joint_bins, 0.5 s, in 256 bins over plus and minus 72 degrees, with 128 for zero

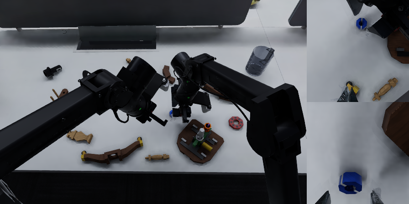R joints 28 127 105 -58 -13 116, 400 -57 34, -1 27 -96, -100 -1 1, 43. L joints -42 99 89 -54 -2 0, 325 34 158, 33 -26 -91, -64 -77 -1, 0. Camera 4 4 707, 54 2 -84, -1 -100 -3

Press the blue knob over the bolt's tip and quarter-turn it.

129 130 126 132 128 129 127 128 128 128 128 128 128 0
